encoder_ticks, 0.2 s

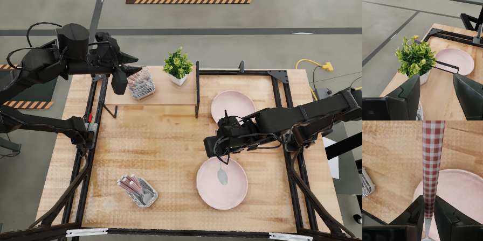R joints 17 90 79 -57 4 90, -86 -108 191, -3 39 -92, 24 -89 -38, 9. L joints 25 62 78 -45 2 0, 134 168 378, 35 -81 -47, -91 -41 2, 33. Camera -271 9 910, 38 3 -92, 2 -100 -2
2241,3069,2946,1397,2092,3073,9,2335,2750,2930,1537,2065,2044,33

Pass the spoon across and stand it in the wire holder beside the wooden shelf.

2177,3053,2987,1451,2101,2761,0,2257,2736,2859,1648,2073,2045,34
